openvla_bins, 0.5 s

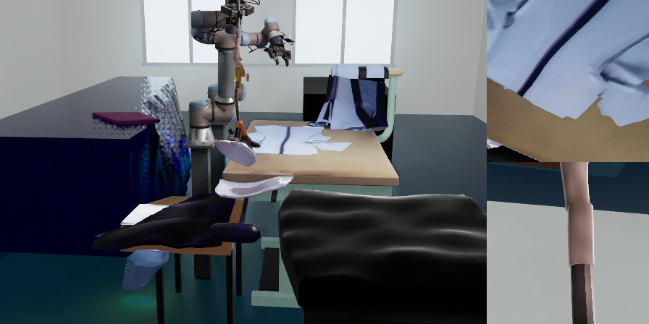R -18 -553 2070, 7 52 -85, 100 -2 7, 12. L 220 -550 3079, 20 87 -46, 90 3 44, 58. Camera 701, 0 -96 -27

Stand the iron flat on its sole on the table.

159 96 228 128 136 130 1 130 159 39 112 190 137 171
